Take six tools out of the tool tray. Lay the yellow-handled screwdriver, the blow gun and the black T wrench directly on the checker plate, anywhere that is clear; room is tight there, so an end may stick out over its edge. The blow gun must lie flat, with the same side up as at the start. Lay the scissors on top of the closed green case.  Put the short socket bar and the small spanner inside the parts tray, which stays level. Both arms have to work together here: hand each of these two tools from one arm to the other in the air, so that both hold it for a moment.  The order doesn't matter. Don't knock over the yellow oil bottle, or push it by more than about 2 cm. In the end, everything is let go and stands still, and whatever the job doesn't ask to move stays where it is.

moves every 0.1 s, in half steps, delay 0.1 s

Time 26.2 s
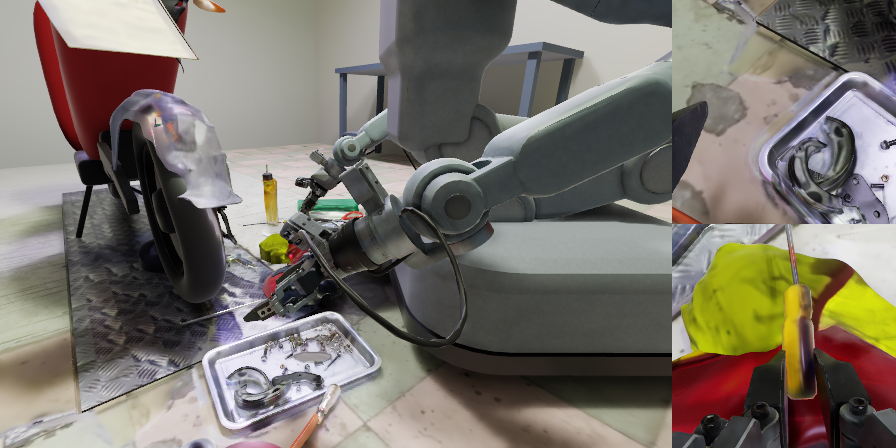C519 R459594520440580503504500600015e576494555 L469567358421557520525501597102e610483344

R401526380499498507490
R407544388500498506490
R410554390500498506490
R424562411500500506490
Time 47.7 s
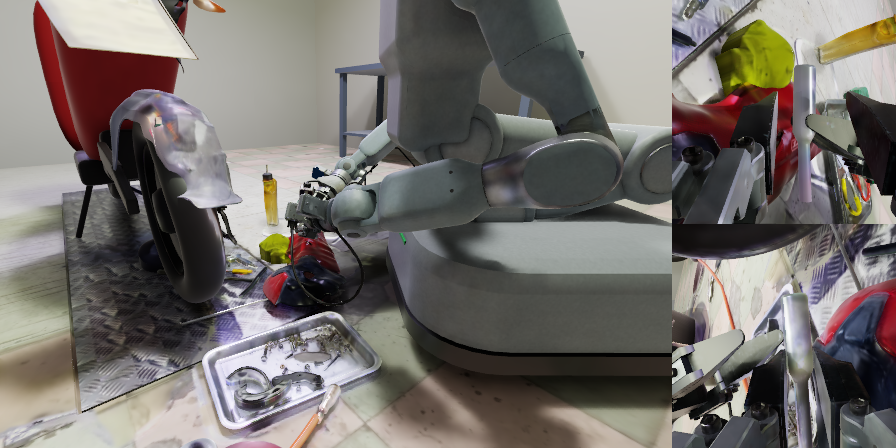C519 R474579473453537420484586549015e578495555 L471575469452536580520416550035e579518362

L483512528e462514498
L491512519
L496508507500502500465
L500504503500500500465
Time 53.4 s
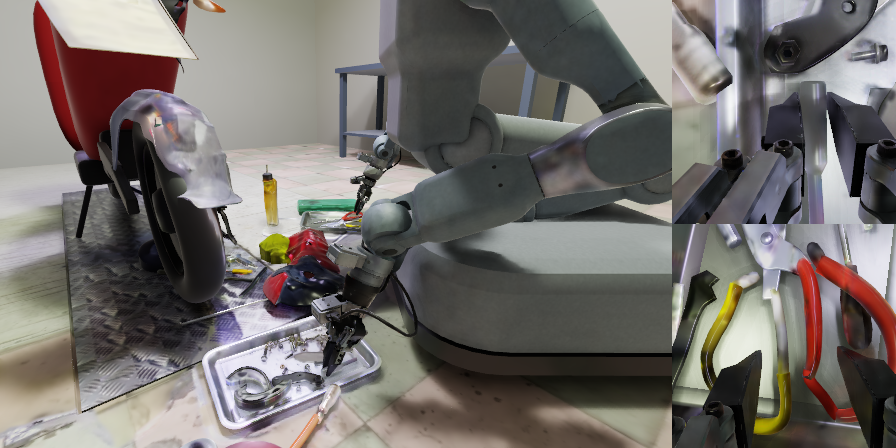C519 R521611602463593495485499599041e583466569 L493620379463591480452500588022e595508359

R486536495 L518460510
R486532498 L526440515
R486526501 L528428517
R490520499 L525434517
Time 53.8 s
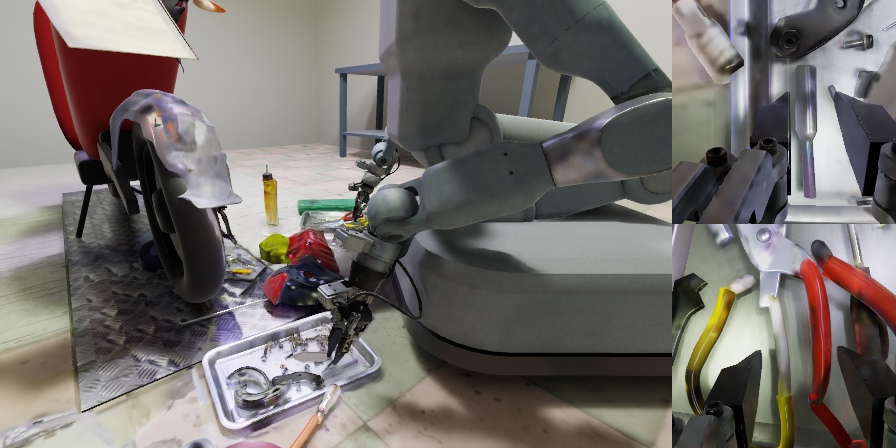C519 R519617602462592497485498599041e582472567 L498610381464591479452500588023e599505359

R493514499 L521444516
R497506500501500501460 L513470509
R497502500501500501460 L506490505
R499500499500500500470
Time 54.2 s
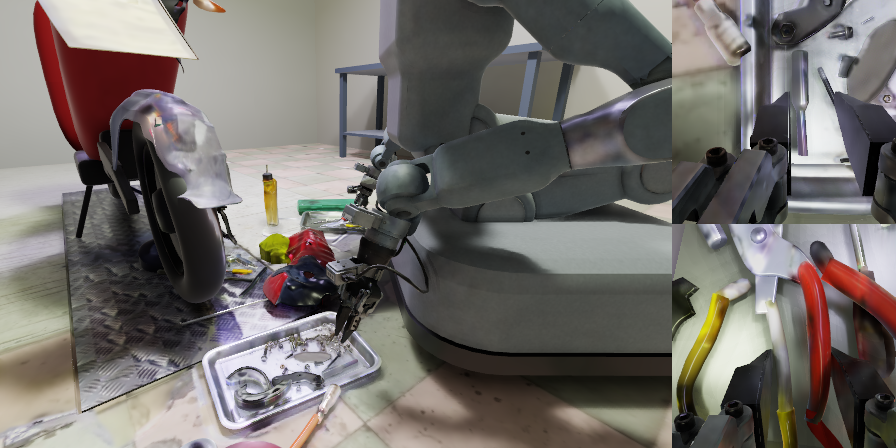C519 R518619602462592497486497599024e581475566 L500603383463591480452500588023e603501358

R499500499500500500483
R499500499500500500483
R499500499500500500483
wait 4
R499482499
R499464499
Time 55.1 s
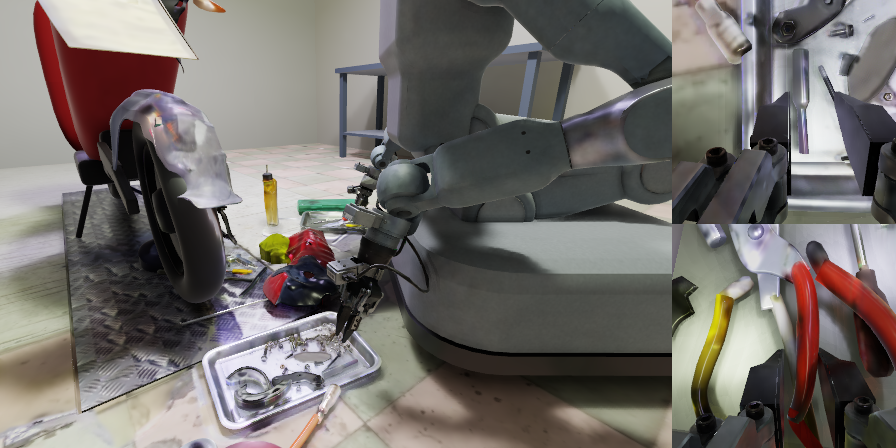C519 R518619602462592498486497599018e582474566 L501603383463591480452500588023e603501358

R490444515497506500490
R480434528496512502490
R468438554493524505490
R462448570488534505490
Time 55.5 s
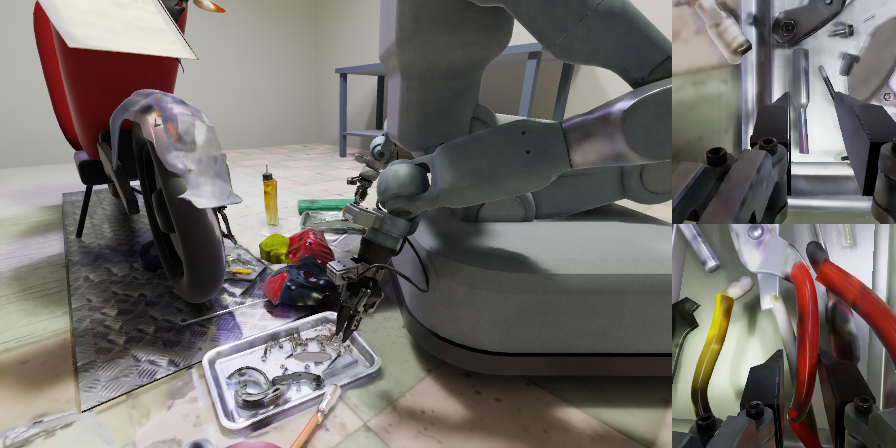C519 R516608606462592498497501600018e582467569 L501603383463591480452500588023e603501358

R456456592489540506490
R451458603491544508490
R449470602489544506490
R449480602489544506490
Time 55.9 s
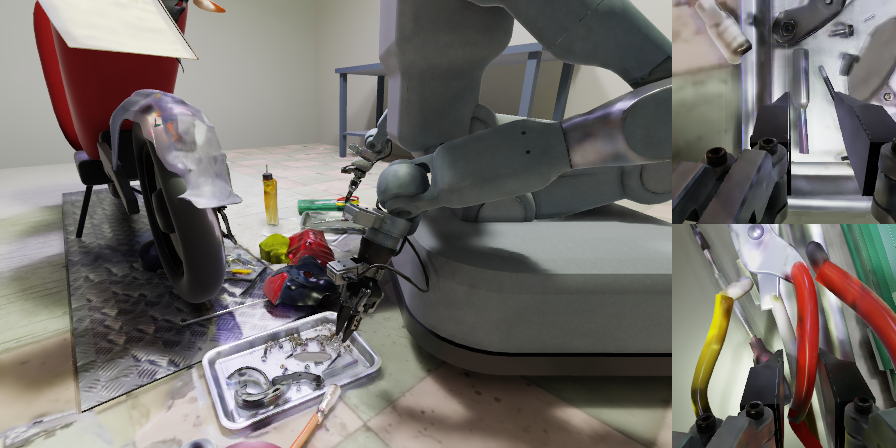C519 R510602621459591500523510597018e579469569 L501603383463591480452500588023e603501358

R454492593492540506490
R461500583493536505490
R470510564493528505490
R475516550495522503490
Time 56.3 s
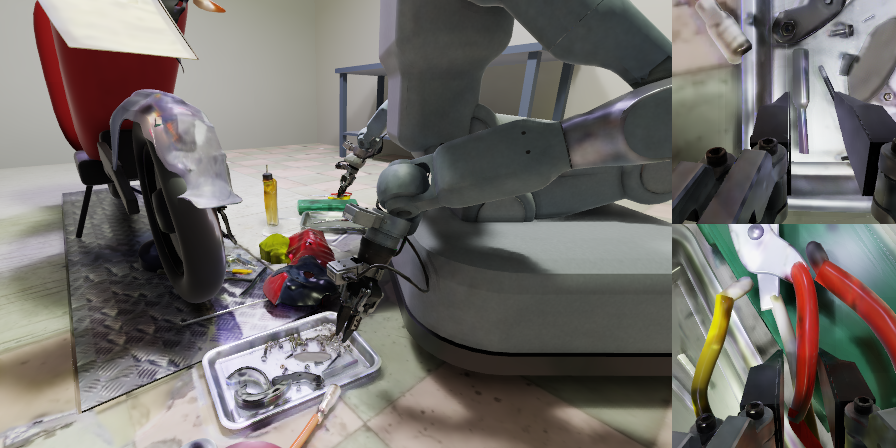C519 R503601638458590505547517586018e568478569 L501603383463591480452500588023e603501358

R486522531497514503490
R491524516500508503490
R498516506
R497502503
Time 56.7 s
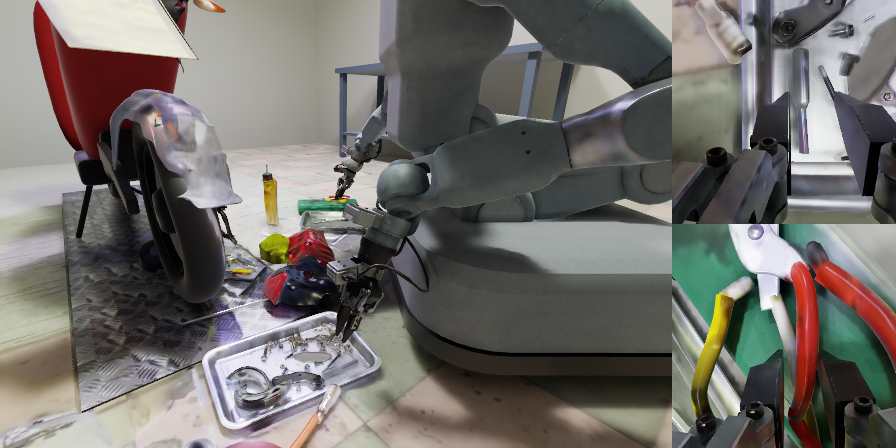C519 R501606643457590507554519582018e559485568 L501603383463591480452500588023e603501358

R495494506
R495494506
R495494506
R496494504
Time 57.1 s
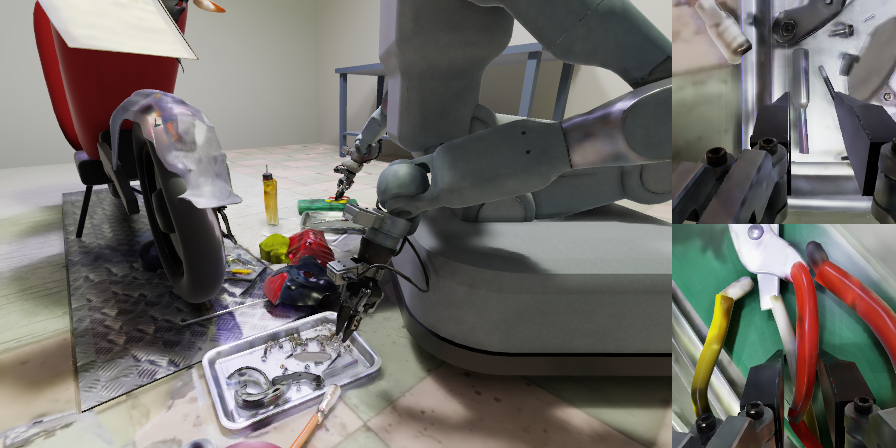C519 R501607643457590507555519581018e558486567 L501603383463591480452500588023e603501358

R497494503
R497496503
R496498502
hold
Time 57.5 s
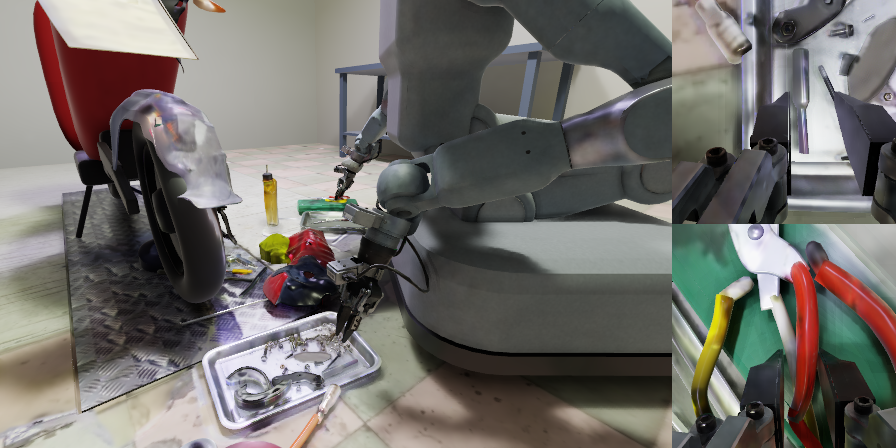C519 R500606643457590507555519581018e558486568 L501603383463591480452500588023e603501358

hold
hold
R501500501500498500514
R501500501500498500514
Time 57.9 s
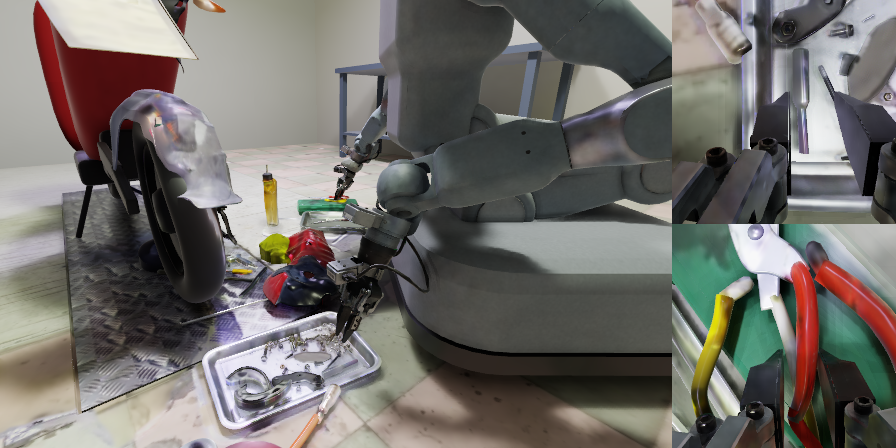C519 R500606643457590507554519582018e558486568 L501603383463591480452500588023e603501358

R501500501500500500512
hold
R501502496
hold
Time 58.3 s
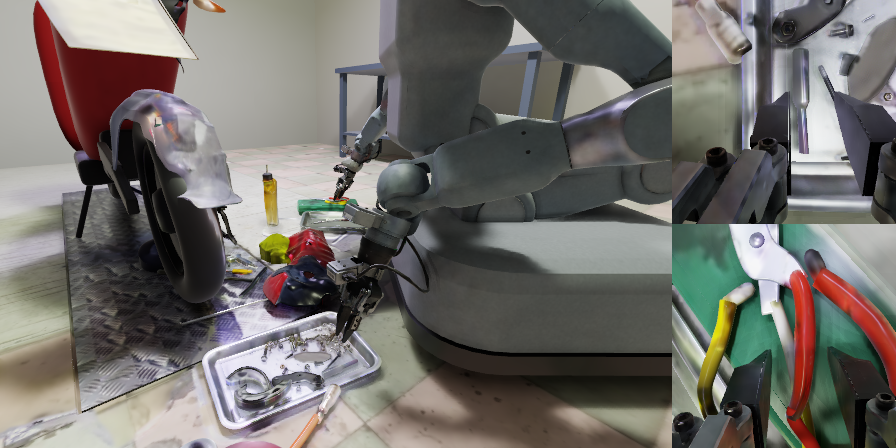C519 R500606643457590507554519582031e558486568 L501603383463591480452500588023e603501358

hold
R504480496
R509458492
R525456469503492497500
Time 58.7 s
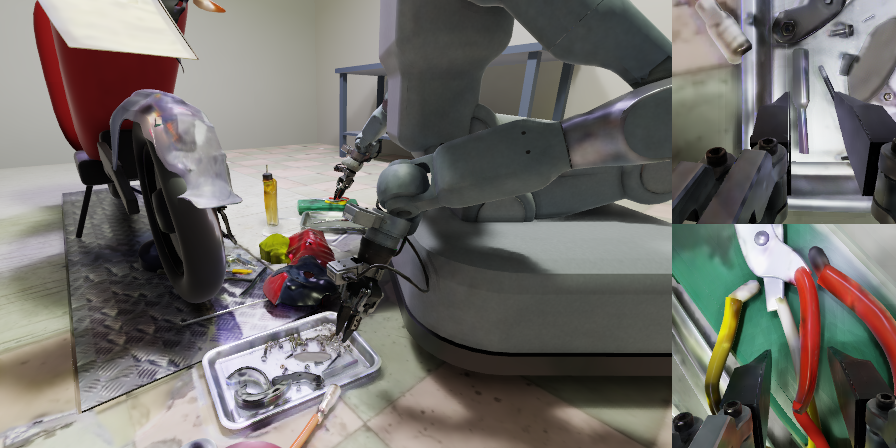C519 R501602643457590507555520581031e564482568 L501603383463591480452500588023e603501358

R533470441502486494500
R551492401504480493489
R557500385507476493489
R567508367505476491492
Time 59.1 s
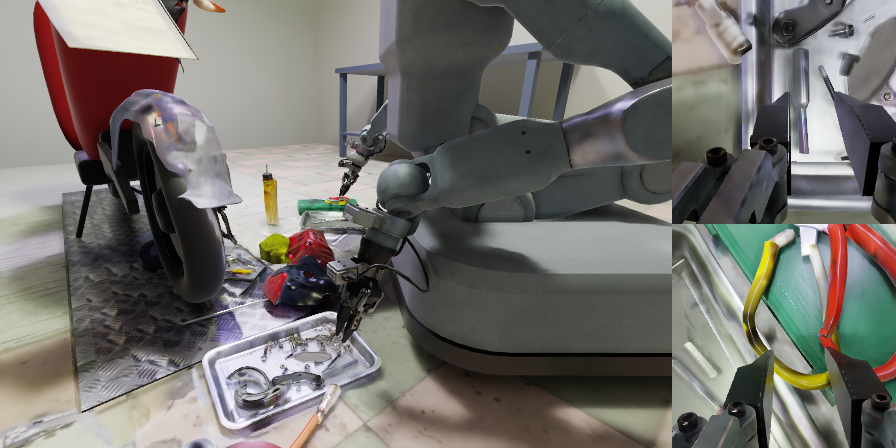C519 R508599631459591507548514587025e579471569 L501603383463591480452500588023e603501358

R565508370505476491500
R562508370505476494500
R561508372505476494500
R562510373505476494500
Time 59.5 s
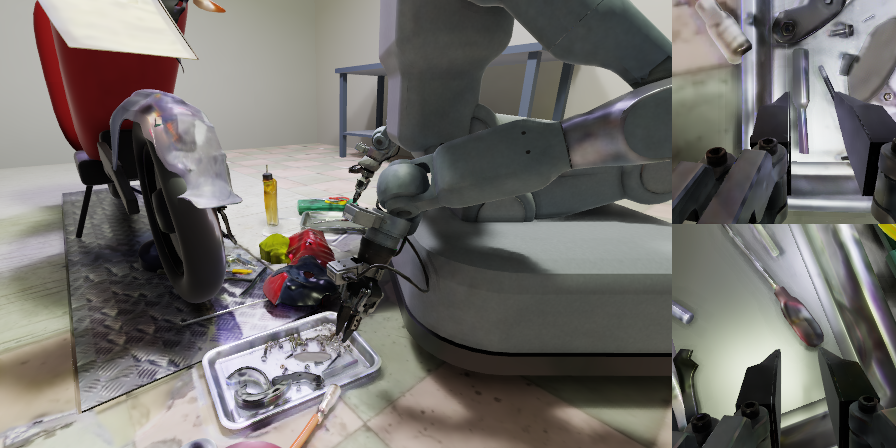C519 R524601603464593506531506595021e595461563 L501603383463591480452500588023e603501358

R557510376507476495500
R548516392504482496500
R539520411501486496500
R513526450501492499500
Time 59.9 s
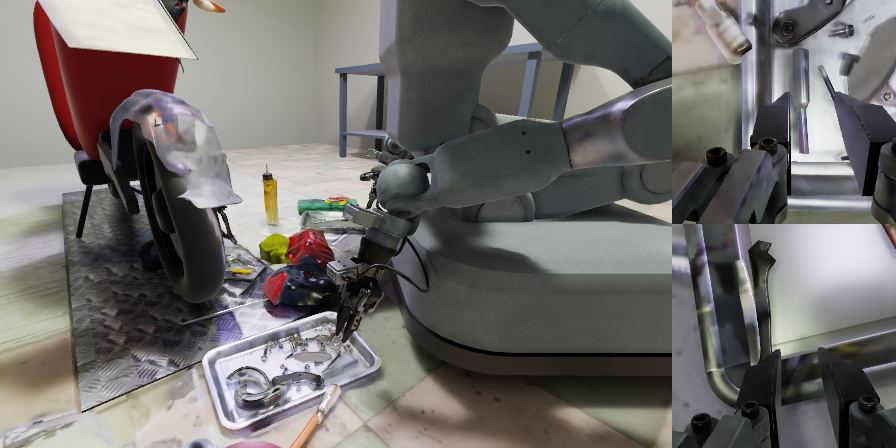C519 R532603585466594505519501598021e601457560 L501603383463591480452500588023e603501358

R500536473
R494524492
R500510500
hold
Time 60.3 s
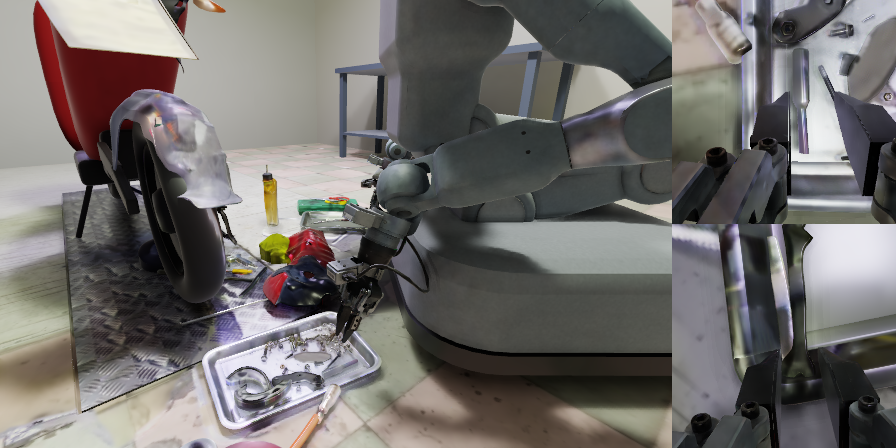C519 R532608580466594505517501599021e601460559 L501603383463591480452500588023e603501358

hold
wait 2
R497518500500498500500
R492536500
R487542502
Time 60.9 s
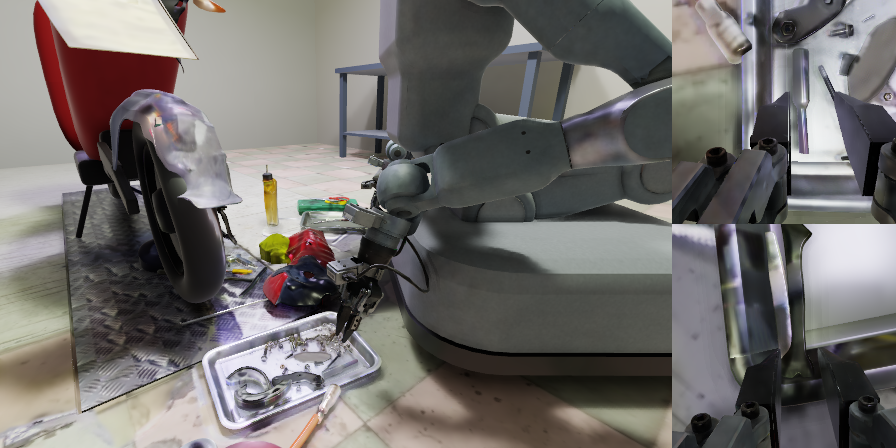C519 R532612580466594505516501599021e600463559 L501603383463591480452500588023e603501358

R485542502
R489532503
R493524502
R496512502500500500480
